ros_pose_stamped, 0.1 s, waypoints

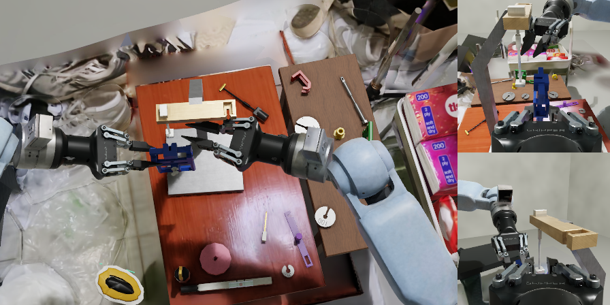R 463 27 349, 39 90 -17, 92 -40 0, 20. L 447 94 282, -5 -87 -49, -100 6 1, 24. Camera 108 6 1352, 30 -4 -95, -13 -99 0
right_pose: {position: {x: 0.4634, y: 0.0275, z: 0.3495}, orientation: {x: -0.640, y: -0.420, z: -0.538, w: 0.353}}
right_gripper: {position: 0.0205}
left_pose: {position: {x: 0.4469, y: 0.0937, z: 0.2820}, orientation: {x: 0.594, y: -0.626, z: 0.345, w: 0.369}}
left_gripper: {position: 0.0240}

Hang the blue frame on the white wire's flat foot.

right_pose: {position: {x: 0.4630, y: 0.0271, z: 0.3493}, orientation: {x: -0.641, y: -0.420, z: -0.538, w: 0.352}}
right_gripper: {position: 0.0196}
left_pose: {position: {x: 0.4528, y: 0.0929, z: 0.2820}, orientation: {x: 0.594, y: -0.627, z: 0.345, w: 0.368}}
left_gripper: {position: 0.0000}
